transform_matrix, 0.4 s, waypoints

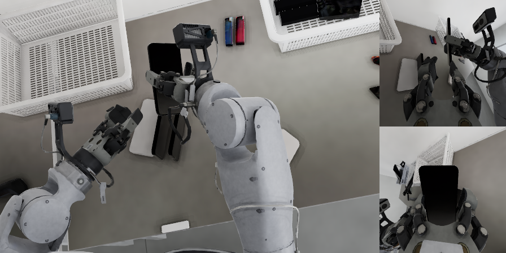R 482 2 205, 58 67 -45, 31 -70 -64, 83. L 388 61 220, 82 -51 -24, -26 -72 65, 28. Camera 153 -196 890, 29 19 -94, 6 -98 -19
right matrix: 0.750 0.314 0.582 0.482 -0.229 -0.702 0.674 0.002 0.620 -0.639 -0.455 0.205; gripper: 0.083
left matrix: 0.507 -0.258 0.822 0.388 0.467 -0.719 -0.514 0.061 0.724 0.645 -0.244 0.220; gripper: 0.028

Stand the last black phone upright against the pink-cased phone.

right matrix: 0.749 0.318 0.581 0.498 -0.230 -0.697 0.679 0.030 0.621 -0.643 -0.449 0.216; gripper: 0.042
left matrix: 0.507 -0.258 0.822 0.388 0.467 -0.719 -0.514 0.061 0.724 0.645 -0.245 0.219; gripper: 0.029
